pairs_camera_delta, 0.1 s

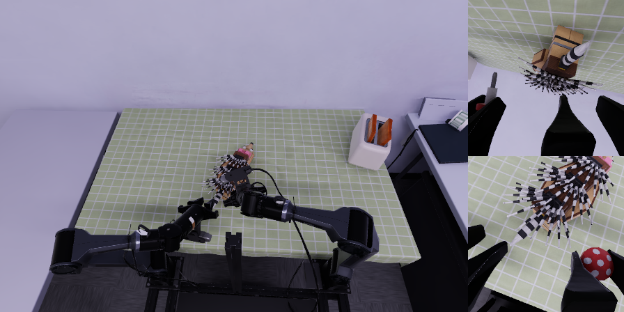R 29 132 907, -8 4 100, 94 -33 9, 31. L -97 166 926, 37 -31 88, -93 -6 37, 35. Camera 1016, -2 -57 -82

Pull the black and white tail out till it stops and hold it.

R: position x=-26 y=-16 z=-9 rotation rx=+5.3 ry=-0.5 rz=+10.5 grip=-31 | L: position x=+1 y=+15 z=+14 rotation rx=+3.8 ry=-3.3 rz=+10.8 grip=-1
